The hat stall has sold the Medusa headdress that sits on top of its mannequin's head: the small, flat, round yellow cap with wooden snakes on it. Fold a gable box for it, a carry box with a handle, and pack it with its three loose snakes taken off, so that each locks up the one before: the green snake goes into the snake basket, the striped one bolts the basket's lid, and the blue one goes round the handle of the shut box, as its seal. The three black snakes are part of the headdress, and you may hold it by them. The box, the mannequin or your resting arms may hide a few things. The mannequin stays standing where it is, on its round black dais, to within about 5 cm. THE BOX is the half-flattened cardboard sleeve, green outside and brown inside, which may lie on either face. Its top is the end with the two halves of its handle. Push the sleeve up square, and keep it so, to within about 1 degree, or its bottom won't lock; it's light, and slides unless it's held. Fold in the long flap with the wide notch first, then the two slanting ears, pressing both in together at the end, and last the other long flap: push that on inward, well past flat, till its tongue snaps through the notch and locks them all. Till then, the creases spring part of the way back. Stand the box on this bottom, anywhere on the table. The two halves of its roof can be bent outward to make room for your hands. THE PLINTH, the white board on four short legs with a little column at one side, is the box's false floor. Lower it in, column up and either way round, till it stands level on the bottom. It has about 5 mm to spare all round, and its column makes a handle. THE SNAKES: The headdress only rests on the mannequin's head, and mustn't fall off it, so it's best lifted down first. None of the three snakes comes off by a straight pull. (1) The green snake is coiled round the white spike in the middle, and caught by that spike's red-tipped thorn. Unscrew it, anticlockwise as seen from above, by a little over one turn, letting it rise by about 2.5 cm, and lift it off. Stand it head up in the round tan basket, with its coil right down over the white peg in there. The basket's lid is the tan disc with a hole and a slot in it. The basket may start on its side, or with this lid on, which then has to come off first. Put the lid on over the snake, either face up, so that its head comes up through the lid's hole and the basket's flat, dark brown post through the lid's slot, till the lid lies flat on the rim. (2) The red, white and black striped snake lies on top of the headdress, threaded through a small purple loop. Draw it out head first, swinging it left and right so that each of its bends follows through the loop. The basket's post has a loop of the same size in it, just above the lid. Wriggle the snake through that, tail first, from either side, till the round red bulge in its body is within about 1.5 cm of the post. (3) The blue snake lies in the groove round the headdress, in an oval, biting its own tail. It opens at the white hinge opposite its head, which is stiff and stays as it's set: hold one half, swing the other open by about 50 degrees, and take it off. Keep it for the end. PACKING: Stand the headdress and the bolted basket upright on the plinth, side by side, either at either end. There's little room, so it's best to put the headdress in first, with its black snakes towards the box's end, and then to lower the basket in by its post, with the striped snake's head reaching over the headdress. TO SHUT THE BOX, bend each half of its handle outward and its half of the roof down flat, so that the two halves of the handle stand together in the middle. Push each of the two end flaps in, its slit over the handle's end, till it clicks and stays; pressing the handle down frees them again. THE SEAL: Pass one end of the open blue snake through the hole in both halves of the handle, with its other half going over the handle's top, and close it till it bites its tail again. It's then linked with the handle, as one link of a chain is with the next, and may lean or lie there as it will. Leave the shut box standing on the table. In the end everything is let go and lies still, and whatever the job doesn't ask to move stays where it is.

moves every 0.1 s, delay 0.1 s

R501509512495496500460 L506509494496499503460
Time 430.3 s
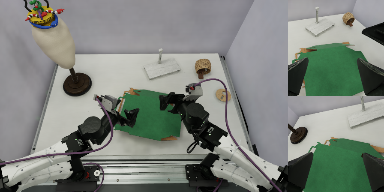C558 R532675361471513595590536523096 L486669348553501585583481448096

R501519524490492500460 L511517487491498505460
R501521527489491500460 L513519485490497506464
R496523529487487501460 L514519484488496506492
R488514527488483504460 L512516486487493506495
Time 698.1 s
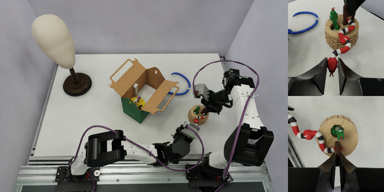C558 R576701355452587513526500597007 L555706339552512585585507447021

R499503485500499499494
R499503486501503499494
R498503487501507499494
R498503488500508499494
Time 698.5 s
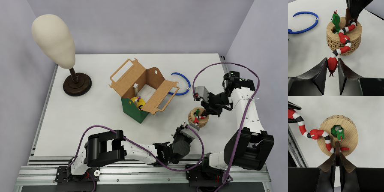C558 R576701351452587512526501596007 L555706339552512585585507447021

R499503494501507499494
R500504498501504499494
R500505498
R500505498
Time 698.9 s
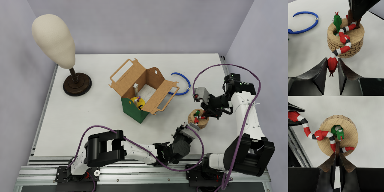C558 R575700350453587515532501595007 L555706339552512585585507447021

R500505498
R500505498
R500505498
R500505498
R500504498
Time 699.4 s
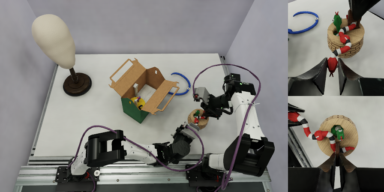C558 R575700350453587516533501594007 L555706339552512585585507447021

R500504498
R501502499
R501502499
R501502498
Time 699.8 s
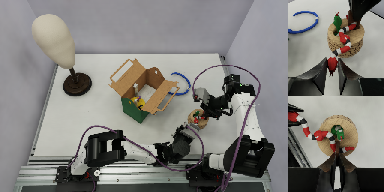C558 R575701349453587517533500594007 L555706339552512585585508447021

R501502498
R501502498
R501502498
R501502498
R501502498
R501501498
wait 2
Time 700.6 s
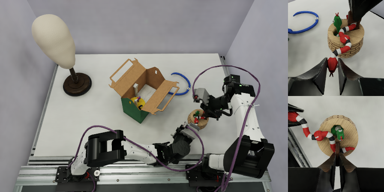C558 R575701349453587517533499594007 L555706338552512585585508447021

R501501500499507499494
R500501500499514499494
R500501500499521499494
R499500500500524500494
R499500501499526500494
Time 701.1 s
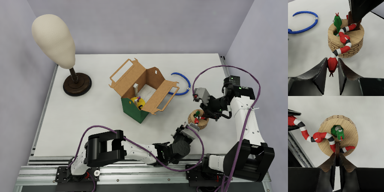C558 R576701349457587522544499590007 L555706338552512584584508447021

R498500502499527501494
R498500503499527501494 L499499502
R498501504499528501494 L499499502
R499500504499528501494 L499499502
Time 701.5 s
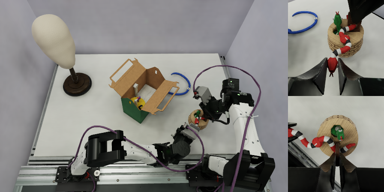C558 R575701348464588532564499577007 L555706338552512584584508447021

R499500505499528502494 L499499502
R499500505499528502494 L499499502
R499500505500529502494 L499499502
R498500506500528501494 L499499502
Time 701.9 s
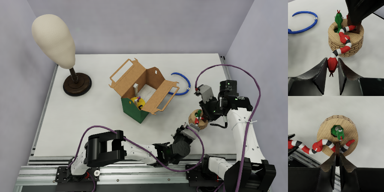C558 R575702348473588539581499558007 L555706338552512584584508447021

R498499506501529501494 L499499502
R498499507501529501494 L499499502
R497499507501529501494
R496499508501527501494
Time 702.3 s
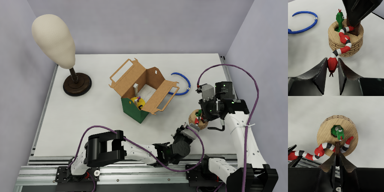C558 R574702348484588544593499536007 L555706338552512584584508447021

R494499509502526501494
R495499508502520501494
R494499509502516501494
R493499509502513501494
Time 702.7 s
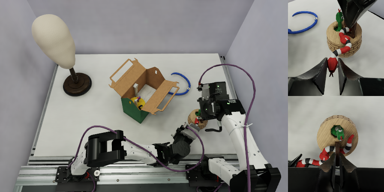C558 R573702348494589546599499516007 L555706338552512584584508447021

R492499509502510501494
R490499509502506501494
R489499508502503501494
R489499508
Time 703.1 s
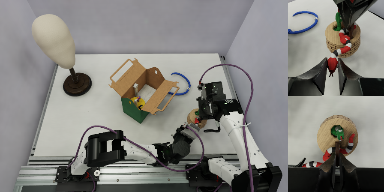C558 R571702348498588547600498507007 L555706338552512585585508447021

R487499506501493501494
R486499504501486501494
R487499503500479501494
R488499502500474501494
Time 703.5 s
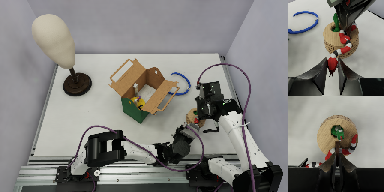C558 R570702349497588547599498510007 L555706338552512585585507447021

R491499502501478501494
R492499503501484501494
R493499503501490502494
R494499503500493502494
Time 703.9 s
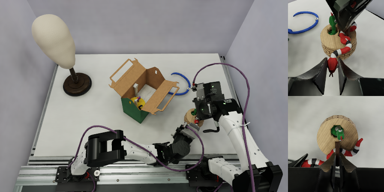C558 R568702349490588546596498526007 L555706339552512585585507447021

R495499503500495502494
R495499503500496502494
R495499503500497503494
R495499503500497503494
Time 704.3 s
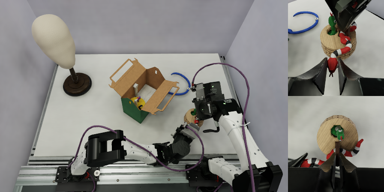C558 R568702349489588546596497529007 L555706339552512585585507447021

R495499503500497503494
R495499503500497502494
R495499503500497502494
R495499503500497502494
R495499503500497502494
R495499503500497502494
R495499503500497502494
R495499503500497502494
R495499503500498502494
